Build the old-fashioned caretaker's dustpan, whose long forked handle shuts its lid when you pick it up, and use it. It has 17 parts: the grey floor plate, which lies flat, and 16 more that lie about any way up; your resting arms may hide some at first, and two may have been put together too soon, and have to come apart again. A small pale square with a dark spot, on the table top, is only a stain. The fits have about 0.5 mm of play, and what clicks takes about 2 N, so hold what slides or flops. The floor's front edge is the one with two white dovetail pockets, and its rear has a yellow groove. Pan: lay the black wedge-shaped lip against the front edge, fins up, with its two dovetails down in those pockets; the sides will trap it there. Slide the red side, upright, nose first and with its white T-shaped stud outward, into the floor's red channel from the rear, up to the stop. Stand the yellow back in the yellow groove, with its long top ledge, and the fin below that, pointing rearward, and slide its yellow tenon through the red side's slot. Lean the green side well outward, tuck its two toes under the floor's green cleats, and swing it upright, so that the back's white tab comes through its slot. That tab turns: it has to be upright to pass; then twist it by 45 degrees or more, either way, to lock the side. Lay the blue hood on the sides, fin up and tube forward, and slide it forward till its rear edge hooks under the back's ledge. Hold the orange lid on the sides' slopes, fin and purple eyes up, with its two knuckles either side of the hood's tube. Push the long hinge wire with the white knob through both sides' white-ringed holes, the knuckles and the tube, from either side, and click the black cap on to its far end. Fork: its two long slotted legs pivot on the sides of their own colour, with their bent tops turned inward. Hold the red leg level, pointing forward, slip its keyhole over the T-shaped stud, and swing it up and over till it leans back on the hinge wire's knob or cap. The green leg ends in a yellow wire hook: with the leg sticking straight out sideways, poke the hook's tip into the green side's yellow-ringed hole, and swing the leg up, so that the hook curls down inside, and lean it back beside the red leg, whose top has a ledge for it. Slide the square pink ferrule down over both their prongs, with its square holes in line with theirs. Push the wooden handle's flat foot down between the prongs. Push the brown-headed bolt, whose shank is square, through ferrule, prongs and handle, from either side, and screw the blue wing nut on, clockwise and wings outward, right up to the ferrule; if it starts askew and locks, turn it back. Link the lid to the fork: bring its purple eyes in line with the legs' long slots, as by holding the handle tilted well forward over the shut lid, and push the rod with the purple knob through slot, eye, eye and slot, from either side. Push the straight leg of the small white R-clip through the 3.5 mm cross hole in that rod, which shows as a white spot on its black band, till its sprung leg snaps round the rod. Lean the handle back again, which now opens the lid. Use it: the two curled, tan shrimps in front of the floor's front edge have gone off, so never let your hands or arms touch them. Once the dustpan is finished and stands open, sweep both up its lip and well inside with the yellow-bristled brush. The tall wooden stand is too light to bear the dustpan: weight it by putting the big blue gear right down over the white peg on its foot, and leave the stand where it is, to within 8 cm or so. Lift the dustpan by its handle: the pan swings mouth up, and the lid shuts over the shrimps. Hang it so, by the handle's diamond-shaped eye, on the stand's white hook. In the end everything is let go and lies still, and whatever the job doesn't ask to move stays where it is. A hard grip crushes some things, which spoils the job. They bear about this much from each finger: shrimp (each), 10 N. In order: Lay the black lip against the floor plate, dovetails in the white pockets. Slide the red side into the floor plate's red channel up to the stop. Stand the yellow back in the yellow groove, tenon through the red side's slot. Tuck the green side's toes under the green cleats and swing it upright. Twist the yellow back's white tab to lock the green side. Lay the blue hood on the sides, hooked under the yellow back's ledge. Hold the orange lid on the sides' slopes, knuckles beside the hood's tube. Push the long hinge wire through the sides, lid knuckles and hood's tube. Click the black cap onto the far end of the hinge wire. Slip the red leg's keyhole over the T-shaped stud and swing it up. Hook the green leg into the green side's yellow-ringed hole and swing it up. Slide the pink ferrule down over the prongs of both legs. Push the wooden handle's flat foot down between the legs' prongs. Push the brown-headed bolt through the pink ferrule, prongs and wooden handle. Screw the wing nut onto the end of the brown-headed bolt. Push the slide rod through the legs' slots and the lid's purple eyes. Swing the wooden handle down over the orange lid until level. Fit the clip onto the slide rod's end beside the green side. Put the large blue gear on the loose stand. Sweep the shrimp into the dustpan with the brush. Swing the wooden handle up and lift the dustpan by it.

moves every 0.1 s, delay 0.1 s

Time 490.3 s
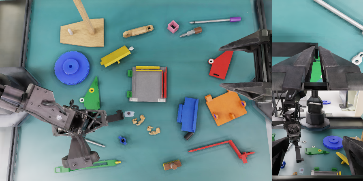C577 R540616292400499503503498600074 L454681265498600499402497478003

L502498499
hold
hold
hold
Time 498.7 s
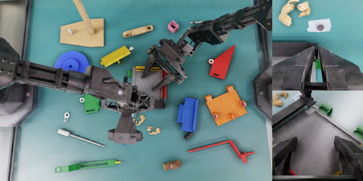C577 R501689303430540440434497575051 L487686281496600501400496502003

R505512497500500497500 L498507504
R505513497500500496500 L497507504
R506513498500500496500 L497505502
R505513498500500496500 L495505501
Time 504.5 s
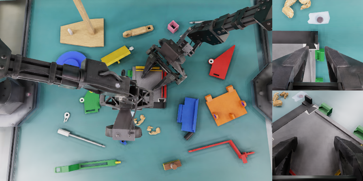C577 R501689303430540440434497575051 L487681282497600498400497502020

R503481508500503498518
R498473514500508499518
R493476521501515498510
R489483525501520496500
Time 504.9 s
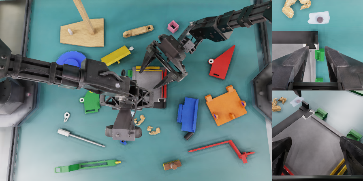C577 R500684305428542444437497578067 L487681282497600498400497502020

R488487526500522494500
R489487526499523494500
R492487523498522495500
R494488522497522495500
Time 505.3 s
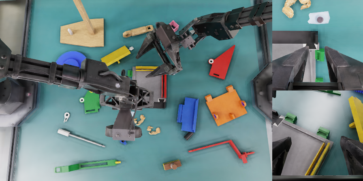C577 R496679316418547467463500593068 L487681282497600498400497502020

R497489522497522495500
R499488521496522495500
R502489520495522495500
R504490520495522495500
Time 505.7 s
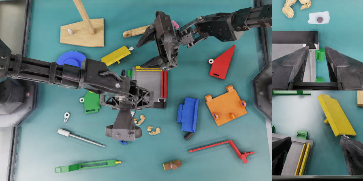C577 R495676323415551485485504599068 L487681282497600498400497502020

R506491519494522495500
R509493518493522495500
R511493517493522496500
R512494515493522496500
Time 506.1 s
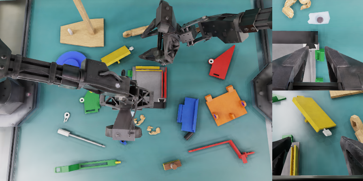C577 R498673330417556504512511599068 L487681282497600498400497502020

R515496513492521495500
R516497512492521495500
R518498510492520495500
R519499509491521495500
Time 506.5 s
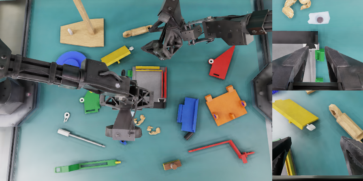C577 R503672335425562521541519589068 L487681282497600498400497502020

R522500507491520495500
R523501506491520495500
R524503503491520495500
R526505502490520494500
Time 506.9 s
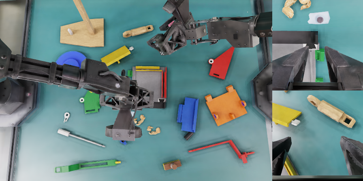C577 R510672337434569531561525575068 L487681282497600498400497502020

R527505499490519494500
R528505497490519494500
R529506495490519494500
R530508493490519493500
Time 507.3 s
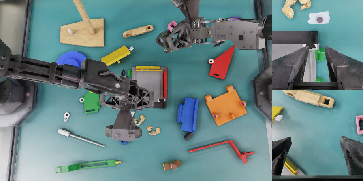C577 R520673336449578536580529552068 L487681282497600498400497502020

R531508491490518493500
R531508490490518492500
R533509488490518492500
R533509486490518492500
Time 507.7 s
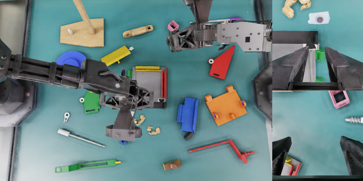C577 R528675333462585536591527532068 L487681282497600498400497502020

R534509484490517491500
R535509483490517490500
R536510481489518490500
R535509479489517490500
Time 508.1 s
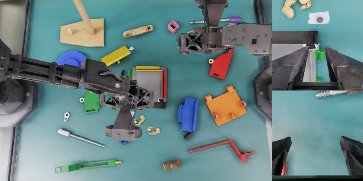C577 R539677327478592531598521508068 L487681282497600498400497502020

R536508477489517489500
R536507476490517488500
R535506476491515488500
R531505479492512489500
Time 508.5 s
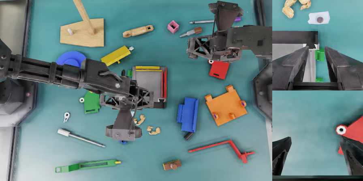C577 R551678318496598520598507482068 L487681282497600498400497502020

R526504482493510491500
R518504488496507493500
R516504490497505494500
R515504491497505494500
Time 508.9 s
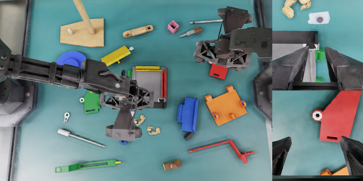C577 R556678313504599513596499473068 L487681282497600498400497502020

R515503492497505494500
R513503493498504495500
R513504493498504495500
R512504494498503495500
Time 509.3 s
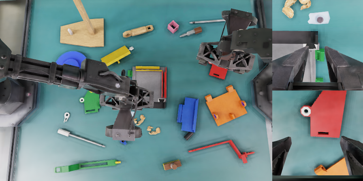C577 R559678310508599510595495468068 L487681282497600498400497502020

R513504494498503495500
R512504494498503495500
R510503496499503496500
R508503498500502497500
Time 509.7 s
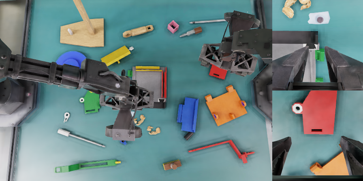C577 R561678308511599507594492466068 L487681282497600498400497502020

R506503499
R506504500
R506504500
R506504500
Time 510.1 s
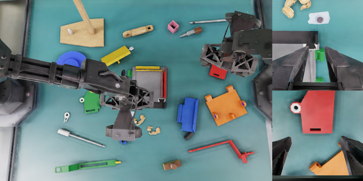C577 R561678308511599507593492465068 L487681282497600498400497502020

R505503500
R503502500
R502502500
hold
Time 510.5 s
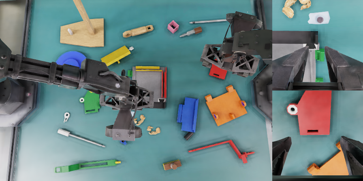C577 R562678308513599507593491465068 L487681282497600498400497502020

hold
hold
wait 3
R501509501
R501516502
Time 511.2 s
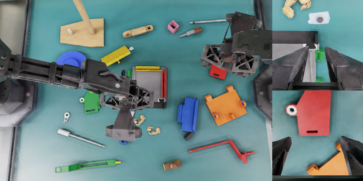C577 R562679308514599507593490465068 L487681282497600498400497502020

R500513502
R501512502
R501513502
R501512503
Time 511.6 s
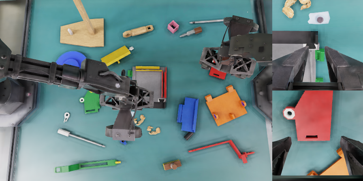C577 R563684308514599507593489466068 L487681282497600498400497502020

R501510503
R501508503
R501507503
R502507503
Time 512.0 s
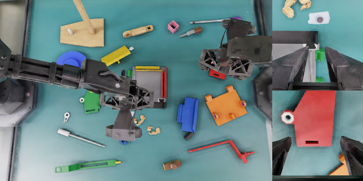C577 R563687308514599507593490466068 L487681282497600498400497502020

R502507503
R501507502
R501504502
R501502502
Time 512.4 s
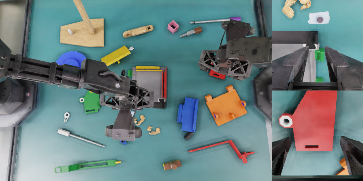C577 R563689309514599507593490466068 L487681282497600498400497502020

R501501502
R501501502
R501501502
R501501502
R501501502
R501501502
R501501502
R501501502
R501501502
R501501502
R501501502
R501501502
R501501502
R501501502500501499460
R501501502500501499460
R501501501500501500460
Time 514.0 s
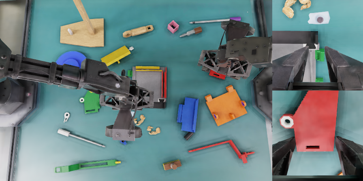C577 R563690309514599508593490466054 L487681282497600498400497502020

R501501501500501500460
R502501501500501499460
R502501501500501499460
R502492501
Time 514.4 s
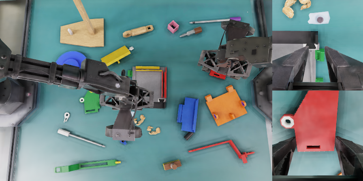C577 R563690309514599508593490465053 L487681282497600498400497502020

R501483501
R498475501500500501490
R494470501500499503490
R493478501500499503490
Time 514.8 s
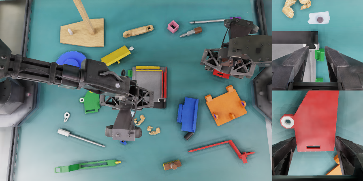C577 R565685308516598507593487465053 L487681282497600498400497502020

R493487501
R493493502
R493494503501499503490
R493494502
